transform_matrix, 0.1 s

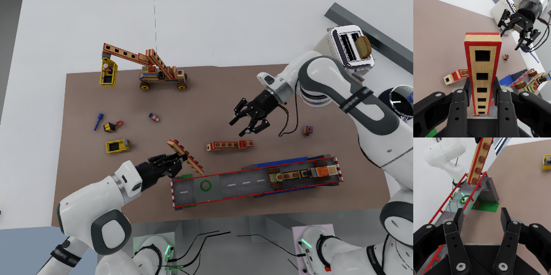R 507 16 271, -56 74 -36, 82 46 -34, 57. L 412 216 298, 45 -73 -51, -37 -67 64, 31. Camera 324 140 934, 23 -2 -97, -5 -100 1
right matrix: 0.088 0.821 -0.564 0.507 0.486 0.459 0.744 0.016 0.870 -0.340 -0.358 0.271; gripper: 0.057
left matrix: 0.814 -0.370 0.448 0.412 0.096 -0.674 -0.732 0.216 0.573 0.639 -0.513 0.298; gripper: 0.031

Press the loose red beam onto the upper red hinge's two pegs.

right matrix: 0.086 0.823 -0.561 0.505 0.490 0.455 0.743 0.015 0.867 -0.339 -0.365 0.271
left matrix: 0.758 -0.507 0.411 0.441 -0.001 -0.630 -0.776 0.179 0.652 0.588 -0.478 0.307; gripper: 0.000
